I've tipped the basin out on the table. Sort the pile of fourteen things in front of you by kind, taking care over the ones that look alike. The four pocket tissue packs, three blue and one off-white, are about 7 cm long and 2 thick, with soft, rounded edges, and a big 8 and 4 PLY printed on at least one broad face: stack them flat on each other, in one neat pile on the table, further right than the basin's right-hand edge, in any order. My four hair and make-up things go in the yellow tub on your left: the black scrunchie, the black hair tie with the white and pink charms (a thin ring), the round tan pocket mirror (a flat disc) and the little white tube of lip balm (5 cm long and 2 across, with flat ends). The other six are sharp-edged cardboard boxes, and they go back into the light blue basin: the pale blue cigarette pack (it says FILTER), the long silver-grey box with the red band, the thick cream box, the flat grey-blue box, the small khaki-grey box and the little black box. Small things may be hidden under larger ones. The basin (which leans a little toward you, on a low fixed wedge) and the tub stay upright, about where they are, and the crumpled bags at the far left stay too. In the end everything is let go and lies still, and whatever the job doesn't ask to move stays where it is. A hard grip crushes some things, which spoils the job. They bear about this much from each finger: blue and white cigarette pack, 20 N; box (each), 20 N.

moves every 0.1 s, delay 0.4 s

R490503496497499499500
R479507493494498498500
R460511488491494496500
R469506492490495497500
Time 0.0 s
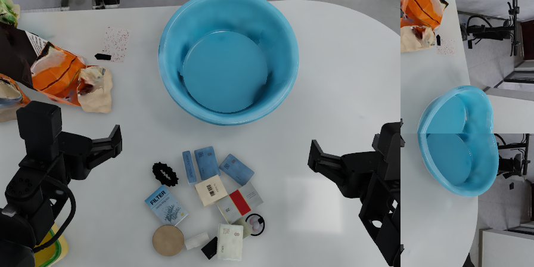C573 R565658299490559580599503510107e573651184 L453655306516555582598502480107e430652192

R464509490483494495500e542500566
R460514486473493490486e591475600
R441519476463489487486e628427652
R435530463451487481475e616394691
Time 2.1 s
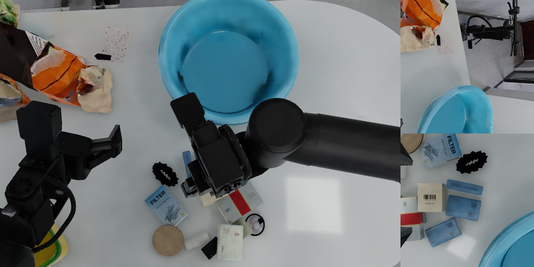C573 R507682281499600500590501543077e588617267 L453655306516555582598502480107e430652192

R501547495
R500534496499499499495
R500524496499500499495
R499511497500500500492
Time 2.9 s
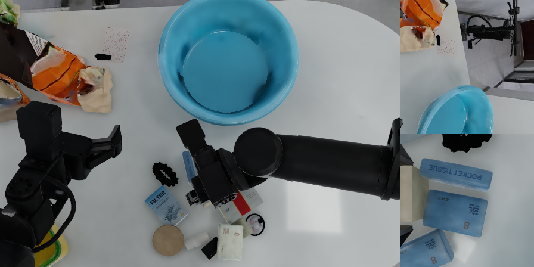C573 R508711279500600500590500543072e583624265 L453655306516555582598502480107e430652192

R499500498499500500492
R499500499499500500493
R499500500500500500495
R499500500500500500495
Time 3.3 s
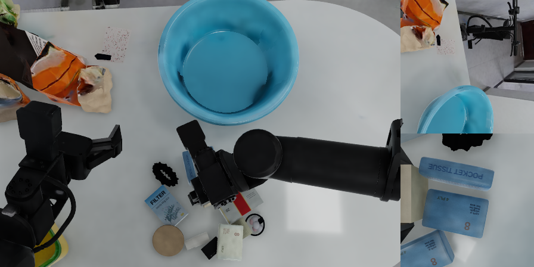C573 R508712279500600500590500543062e583624264 L453655306516555582598502480107e430652192

R499500500500500500495
R500500500500500500506
hold
hold
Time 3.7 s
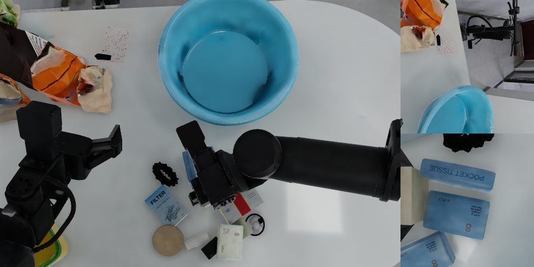C573 R508712279500600500590500543058e583624265 L453655306516555582598502480107e430652192

hold
R500489500
R500478500
R499456502 L506509497498508504500
R499442503501499501500 L512518494497516509500e451483500
R504443523503491501500 L516527491495524515500e428471510
R511450540504484500500 L518532489493530518500
R517461559505481498500e493449526 L518530489492533520495
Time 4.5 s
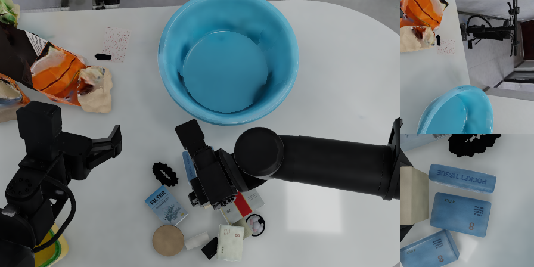C573 R508706278501600499590500543058e584622266 L453655306517556581597503478107e427650193

R519471565505479498500e485454523 L516527491493533520495
R522479569506477497500 L515524493494533520495
R521484567505476497500 L513525493493533520492
R518490566505475497500 L513524493493533520492
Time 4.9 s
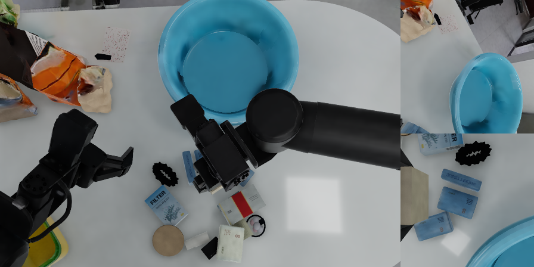C573 R511686286501600501582499557058e586611271 L460665302532566568581519444106e403639200

R517495565504474498500 L512523494494533519492
R519505568504471498500e490454510 L513523494494533519492
R526510581506466496500e489453510 L512524494494532519492
R530524583506462494500e484472507 L515524493494532519492
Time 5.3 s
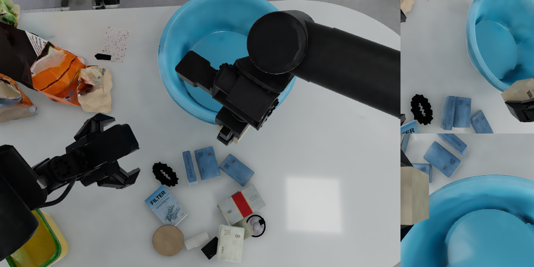C573 R521679312503600508558491581058e579598278 L467676298538581544539529412099e386623223

R533538578505461492500e480497504 L515525493494533519492
R530551555503469491500e477520499 L515528493494533519492
R523556529501482492500e475536495 L514531494494533519492
R509545507499494496500 L512529495495527516492
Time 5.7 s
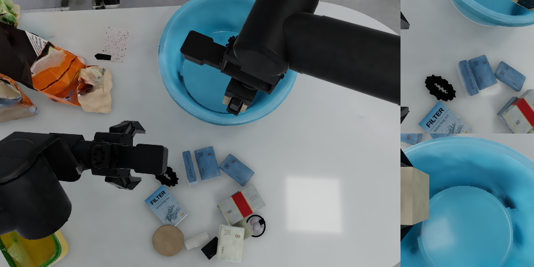C573 R524683331499599515539487591058e575593280 L471685295529594520486524404088e389617242

R501529502 L509526497496520512492
R500513502 L504515499498510507492
R501505500 L501505501500503502492
L500500501500500500492
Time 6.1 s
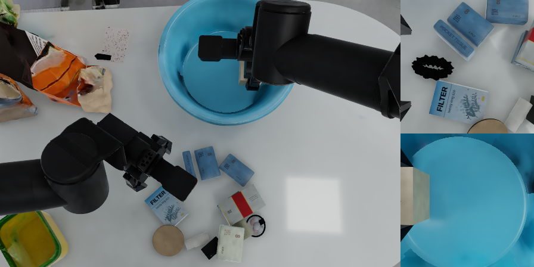C573 R532701350501598519505481598058e568598280 L477696291508600503440507420078e399618256

L500500500500500500492
L500500500500500500493
L500500501
hold
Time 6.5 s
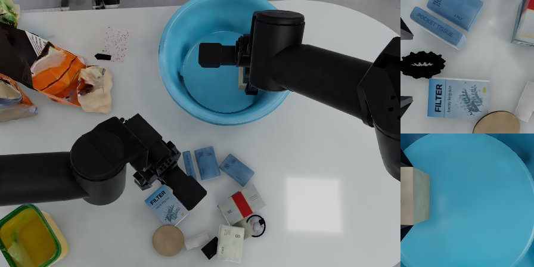C573 R533706350501598518505482598058e565603279 L479701290500600500430500429068e405620261

hold
hold
hold
R500499500500500500514 L501510502500498500500
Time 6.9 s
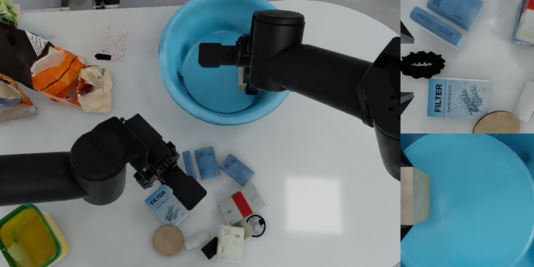C573 R532706350501598518505482598058e564603279 L479702290500600500430500429061e405620261

R500499500500500500513 L501522505500495500500
R500489498500500500510 L500526502499496501494
R500479496 L500523499499499501494
R500459495 L501513498500500500488
R500445492e531469503 L500506497499500500488
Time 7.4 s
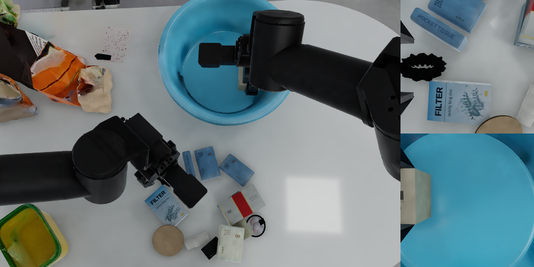C573 R532706350501598518505482598064e565602279 L479704292501600501431501428060e405620261

R498436493e531467501 L500502498500500500488
R496437490 L500501499500500500488
R497450493 L500501498500500500488
R499463496 L500501498500500500488
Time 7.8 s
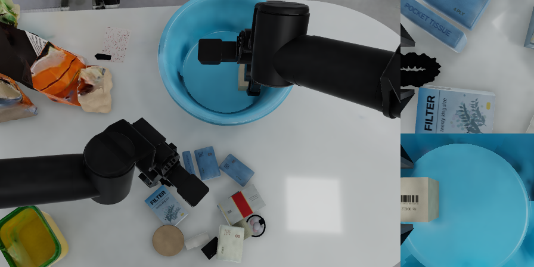C573 R533695347502598518505482598070e570595280 L480711292500600500433500426050e408624261

R500483497 L500500498500500500488
R500494500 L500500499500500500488
L500501499500500500489
L499501500500500500494
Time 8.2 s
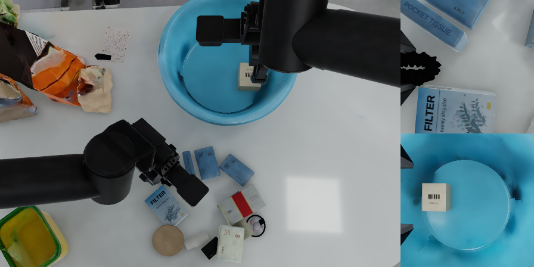C573 R532674344502598518505482598070e579583280 L479711292500600500433500426036e408624261

L499500500500500500494
L499500500500500500494
L500500500500500500504
hold
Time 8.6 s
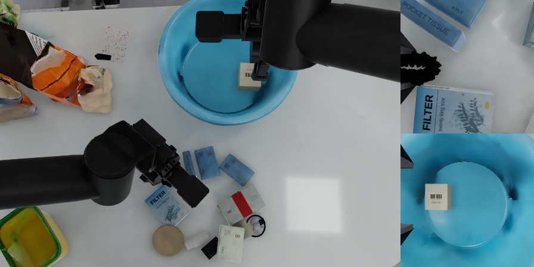C573 R532671344501598519504481598070e580581280 L480711292500600500433500426033e408624261

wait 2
L500488500
L500477500
L486465493501491500500
L471460484501483500500
R496502491499499500500 L458466473500476499500
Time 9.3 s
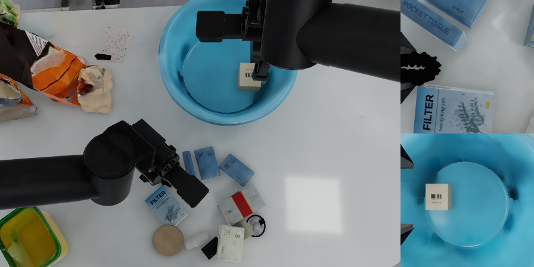C573 R532671344501598518505481598070e580581280 L479711291500600500433500426033e407623260

R491504483 L452472468500472499500
R482508468497495500500 L448477464500468500500
R475512457496492500500 L449479463500466499500
R472515450495490500510 L448482462500465499500
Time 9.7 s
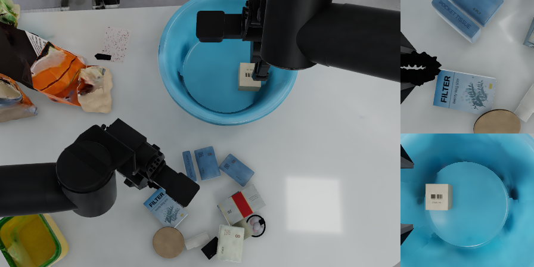C573 R532671343501598518504482598070e580581280 L471698287499600500446500416033e399619255

R469515447494488500510 L446482463500465500500
R469516446493488499518e489517501 L446484464500466500500
R469517447493488499513e486520501 L442484463500464500500e486482421
R469520447494489500510 L431484457500462501500e494482399
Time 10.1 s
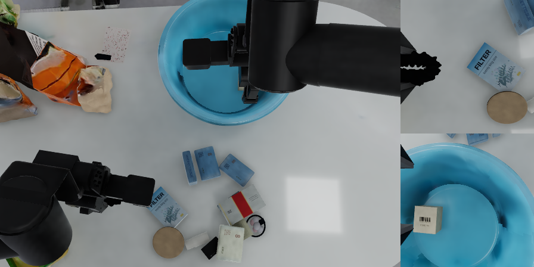C573 R525675330501599514497486599072e580583280 L449689274500600500491500400033e385613239

R472519451495491500500 L416484447499457502500e503477378
R479517464496494500500 L409488445498459504500e507471378
R486515477498496500500 L402490444497462507500e510462384
R493508490 L409491452497470510500e508458409
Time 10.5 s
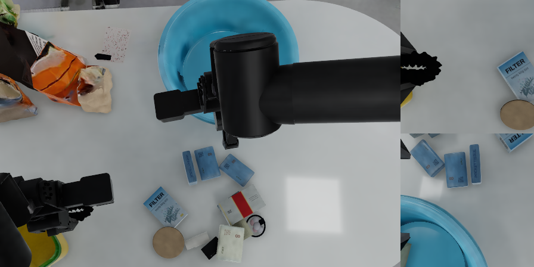C573 R512682309500600505482495598090e576589281 L436685265503600500523500403033e379608222

R497503496 L425491461497479510500e505461436
L450492475498488508500e503471463
L481496490499496504500
hold
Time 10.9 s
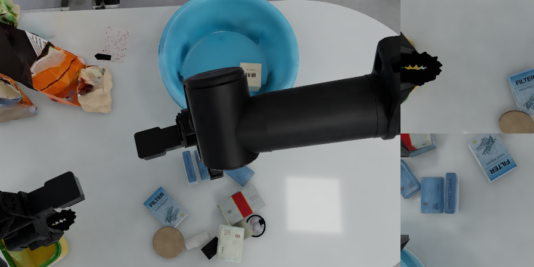C573 R505688297500600500474500597092e571594281 L426684258508600501548497412033e379610201

hold
hold
hold
hold
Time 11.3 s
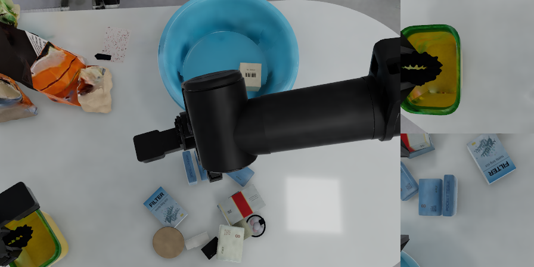C573 R505688296500600500474500597092e570595281 L411682250500600500560500420033e380601187

R499509499 L502508500
R499519498 L504517500
R501537497499501500500 L504535499
R502549498 L502548500
R503547497 L502550498
R502539497 L502546498
R501527499500501499494e497522492 L501533499
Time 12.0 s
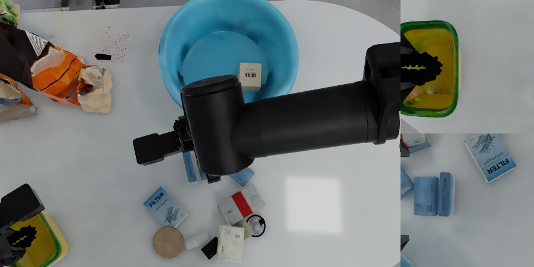C573 R504693297500600501474499596092e569598280 L411687250499600500560501420033e381604188

R502521498499501499494e499520492 L501523499
R500511496498501500488 L501510501500499500517
R501504499499500500488 L501503500500499499517
R500500501500500501488 L500500500500499499513
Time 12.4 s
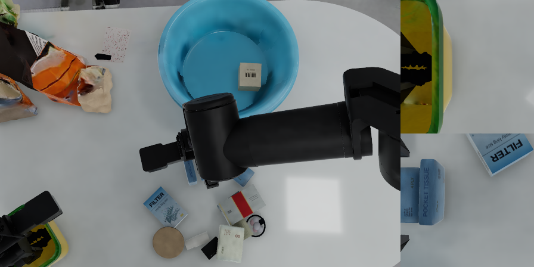C573 R504709297500600501474499597091e566607278 L412705250499600500560500420033e382611190

R500500501500500500488
R501500501500500500488 L500493500
R501500500500500500489e503505497 L500486500
R501500500500500500491e504506497 L500469501
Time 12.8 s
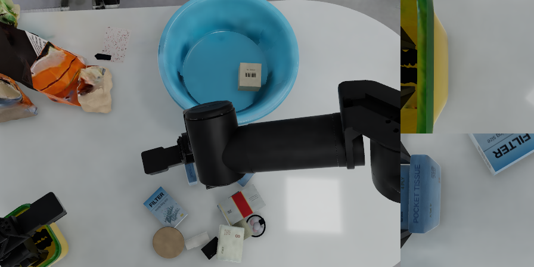C573 R504714296500600500475500597078e566612276 L412709250500600500561500420047e383613190

R501501498500501500493 L499457500
R501501498500500500493 L499450502
R501501499500500500494 L499450501
R501501500500500500504 L499462502
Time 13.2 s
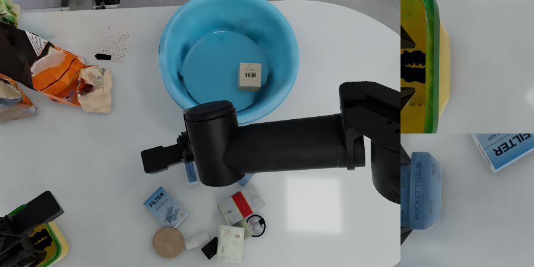C573 R504713297500600500474500597070e566612275 L412705250501600499561499421049e383611190

L499474502
L499487501
L499495501
hold
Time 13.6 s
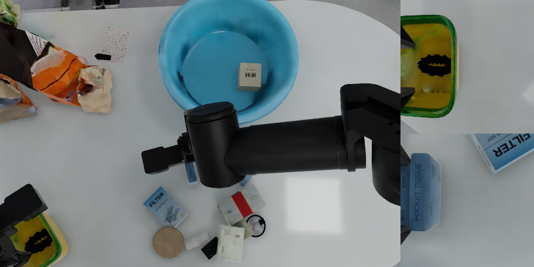C573 R504713296500600500475500597069e567613275 L412686250501600499561499421049e381604188

hold
hold
R501487500 L511501503500504500500
R501475500 L523503506500507500500
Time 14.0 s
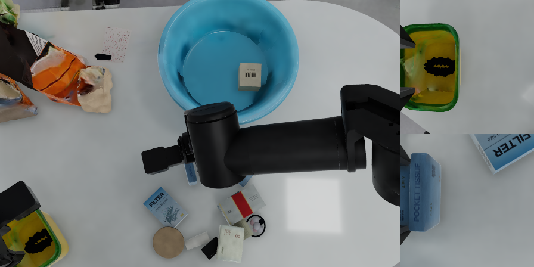C573 R504713296500600500475500597069e567613275 L412681250500600500561499421049e380602188

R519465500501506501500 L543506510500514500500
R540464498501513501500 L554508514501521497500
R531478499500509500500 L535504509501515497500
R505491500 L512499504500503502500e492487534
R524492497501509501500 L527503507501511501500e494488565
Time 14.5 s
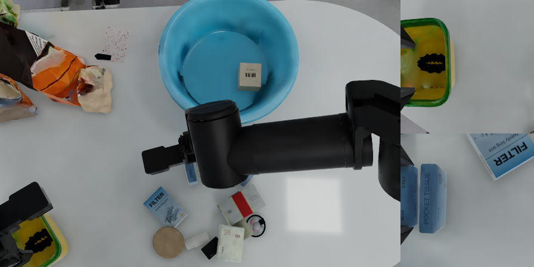C573 R506708295500600500477501597068e570611275 L418682251500600500555500417049e379603194

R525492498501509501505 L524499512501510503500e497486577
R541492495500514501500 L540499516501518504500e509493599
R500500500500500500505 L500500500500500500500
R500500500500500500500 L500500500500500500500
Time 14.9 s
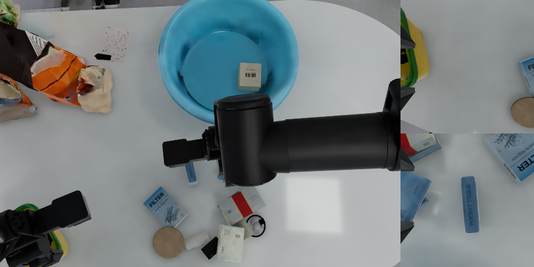C573 R518701293501600500488500599064e581609274 L431685252503600499541498409049e377606209

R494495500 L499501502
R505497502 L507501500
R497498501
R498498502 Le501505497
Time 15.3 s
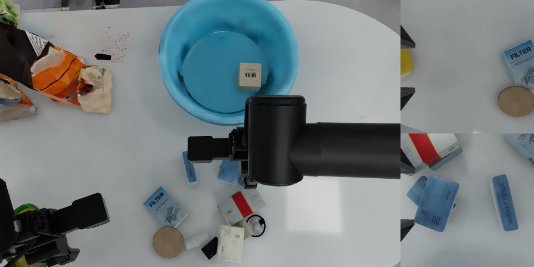C573 R526700291501600499498501600059e590611270 L437686253504600499535498407049e376604221

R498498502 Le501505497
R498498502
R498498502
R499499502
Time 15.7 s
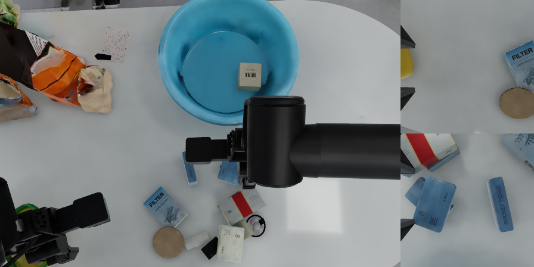C573 R527699291500600499499501600058e590611270 L437686254504600499535498406049e377605221

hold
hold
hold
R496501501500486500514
